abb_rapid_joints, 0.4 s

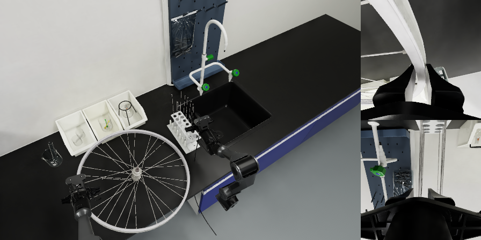R joints -8 82 -32 0 -43 -1, 400 -373 230, 99 -16 1, 16 99 0, 29. L joints -5 87 -58 15 35 -6, 377 304 133, 61 7 -79, 13 97 19, 14. Camera -236 142 1235, 51 -34 -79, -56 -83 0
T_ROB_R: MoveAbsJ [-8.4,82.1,-31.6,0.3,-43.2,-0.8], vmax, fine, tool0;
T_ROB_R: g_MoveTo 28.9;
T_ROB_L: MoveAbsJ [-5.2,87.2,-57.9,15.2,35.5,-6.1], vmax, fine, tool0;
T_ROB_L: g_MoveTo 14.4;

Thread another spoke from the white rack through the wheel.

T_ROB_R: MoveAbsJ [-8.4,83.9,-31.8,-0.6,-42.6,-0.6], vmax, fine, tool0;
T_ROB_R: g_MoveTo 28.2;
T_ROB_L: g_MoveTo 9.1;
